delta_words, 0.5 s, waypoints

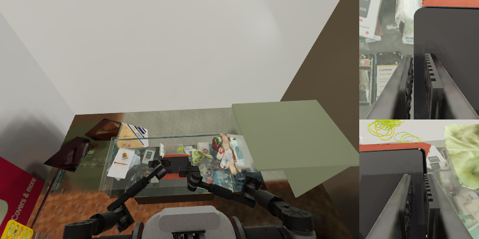R 41 1240 586, -5 58 82, 100 5 2, 10. L -158 1240 590, 3 90 43, 100 -5 3, 10. Camera 1268, -1 77 64, 100 2 0

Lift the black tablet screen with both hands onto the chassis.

R left 3 up 1 tipright 3 close 2 L right 5 tipleft 3 close 1
